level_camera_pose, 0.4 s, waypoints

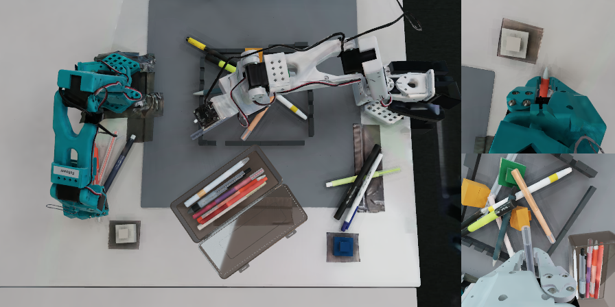R -7 778 194, -11 99 -1, 46 4 -89, 9. L -262 838 33, -5 99 -13, -97 -8 -22, 11. Camera 863, -4 99 16, 100 4 0
R498695299489599499546504411009 L435710258495599487403492478011

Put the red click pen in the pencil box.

R498695283489599499546504411000 L435709259495599487403492478000
